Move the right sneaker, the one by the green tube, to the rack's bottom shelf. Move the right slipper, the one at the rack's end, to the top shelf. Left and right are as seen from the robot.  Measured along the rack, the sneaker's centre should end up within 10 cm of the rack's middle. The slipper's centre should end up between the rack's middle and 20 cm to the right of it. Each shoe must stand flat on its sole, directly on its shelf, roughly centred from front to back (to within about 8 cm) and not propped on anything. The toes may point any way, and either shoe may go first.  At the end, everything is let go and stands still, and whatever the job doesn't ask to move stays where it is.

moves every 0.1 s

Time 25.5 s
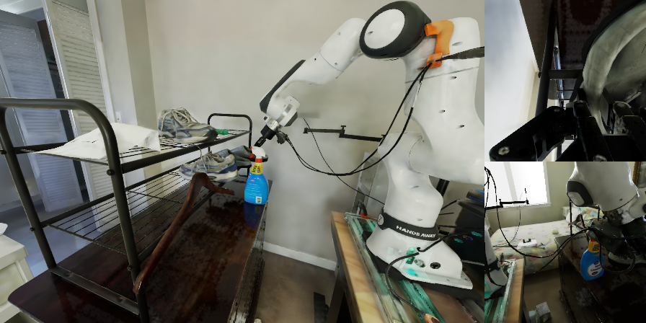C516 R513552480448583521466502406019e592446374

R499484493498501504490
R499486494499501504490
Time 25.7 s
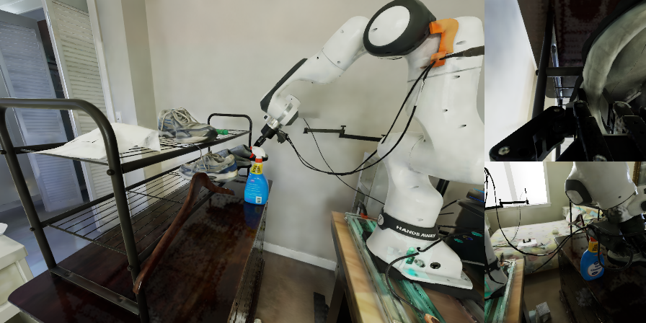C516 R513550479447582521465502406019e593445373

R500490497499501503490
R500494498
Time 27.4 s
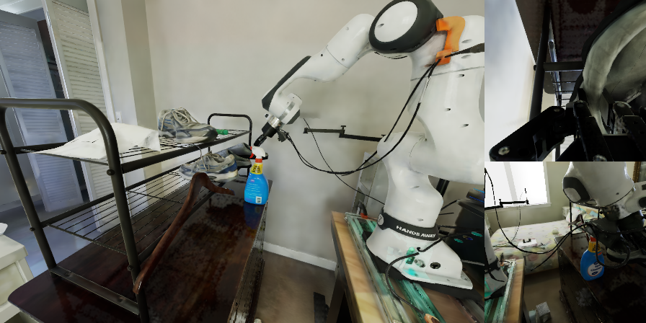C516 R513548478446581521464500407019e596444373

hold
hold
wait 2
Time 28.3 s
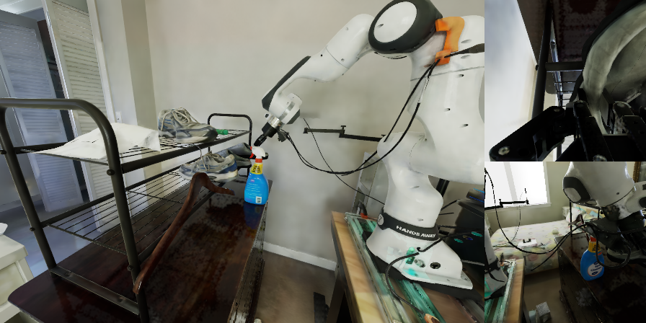C516 R513548479446581521464501407019e596444374

R525488490499498500490
R538482486
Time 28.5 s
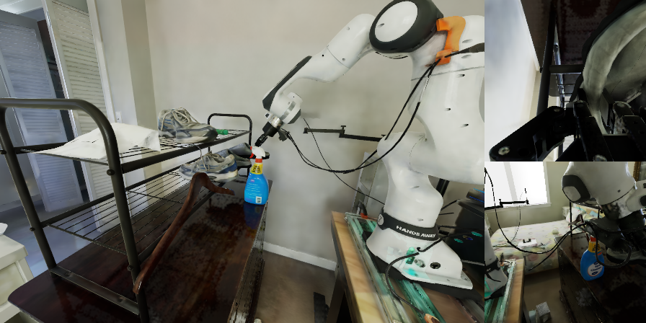C516 R516547479448583522464502407019e599443374

R535482483499498501490
R536479476498497503490
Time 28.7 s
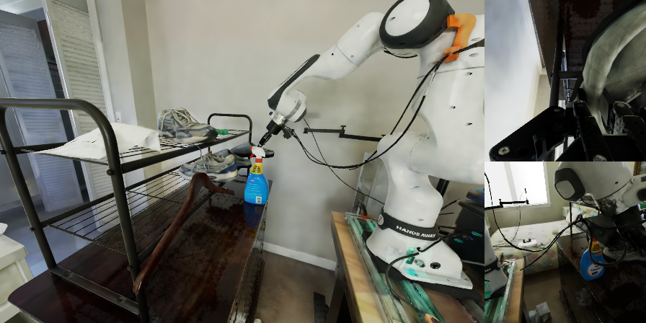C516 R521545480450584522464503407019e604442374

R536478471497497504490
R539476470498497504490
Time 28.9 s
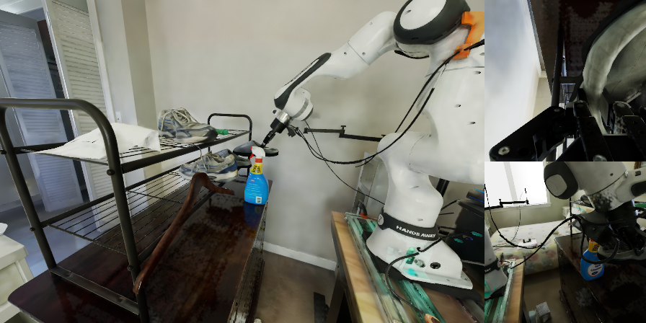C516 R528543478451585521465503406019e616440375

R531479473498497505490
R537471468499497505490
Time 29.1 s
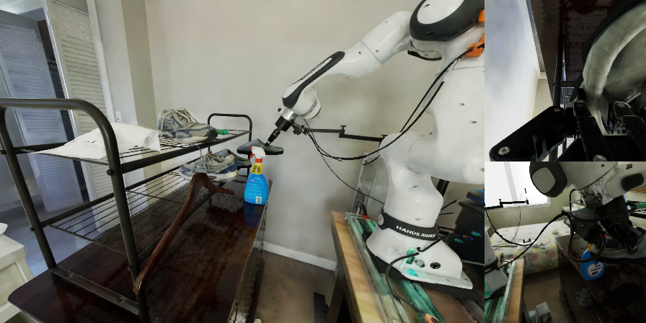C516 R533540476450584520466502406019e626439375

R545465463499497504490
R550457455499497504490
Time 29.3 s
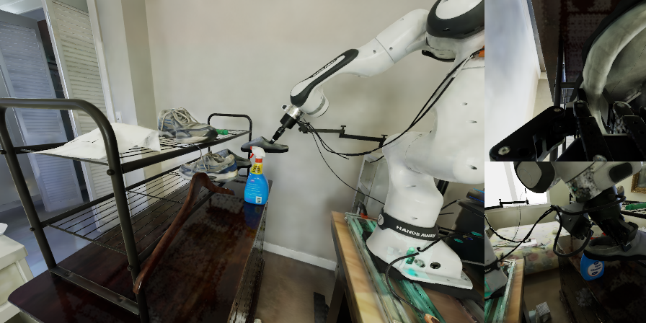C516 R540535473451585520466502406019e635439372

R551449449499496505490
R537442440499496506490
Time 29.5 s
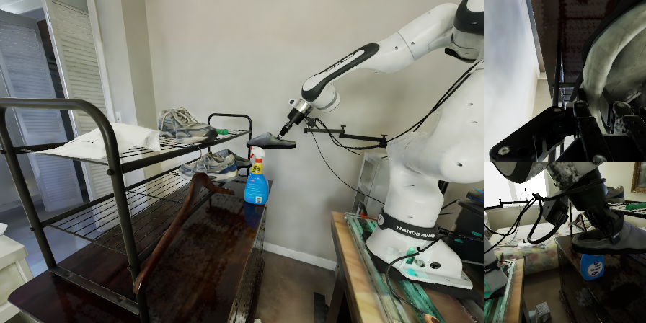C516 R547528469450584519467502406019e646441365

R523440434500496507490
R499444431501497507490
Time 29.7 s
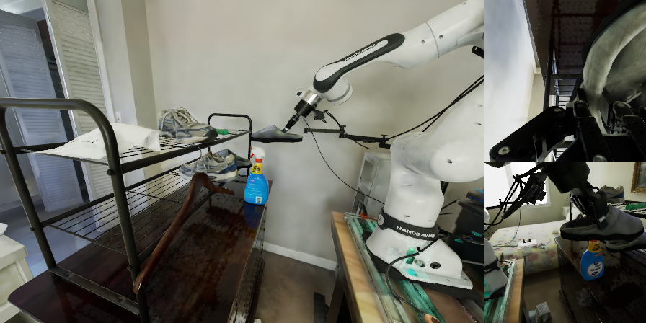C516 R550518461447582519468501405019e655443357

R482450431501497506490
R471465441501498505490
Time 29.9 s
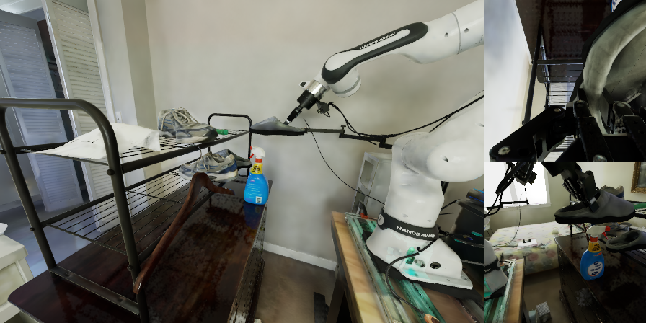C516 R546509452443580519469501405019e661446351

R467477452500498503490
R467486462
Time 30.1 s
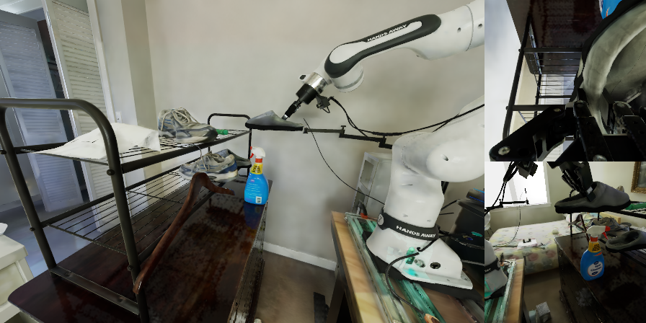C516 R541504446442579520469501405019e662447348

R475494473499499501490
R471494476
